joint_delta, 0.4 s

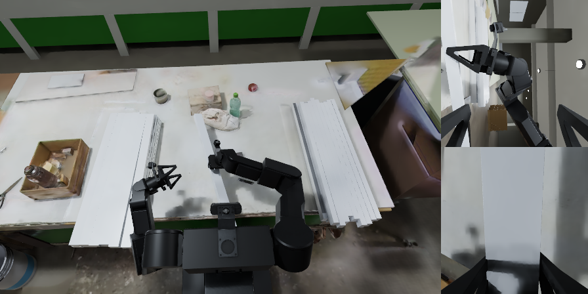R joints -59 14 72 -94 -83 -58 59, 464 46 152, 20 40 -89, 22 -91 -36, 45. L joints 5 -21 19 117 118 35 -69, 367 209 284, 43 -90 8, -3 7 100, 89. Camera -156 16 1273, 55 -1 -84, -4 -100 -2

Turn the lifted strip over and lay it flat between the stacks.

R513523394439459480499455 L458622490495498449503501
